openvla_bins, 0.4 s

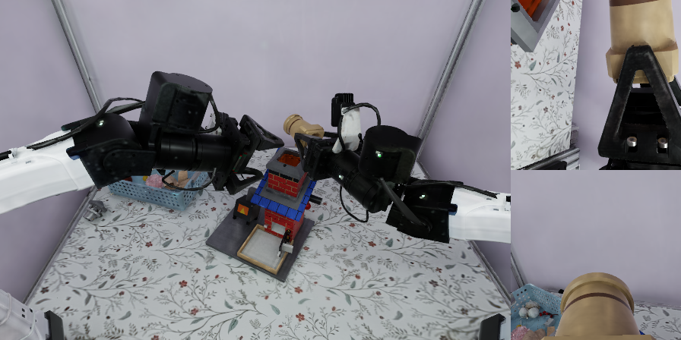R 107 -62 584, -45 -55 70, 88 -14 45, 48. L 19 -19 515, 81 6 59, 43 -73 -52, 74. Camera 678, -1 -77 -64

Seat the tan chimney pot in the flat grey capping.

116 160 112 135 92 142 94 128 128 128 128 128 128 201
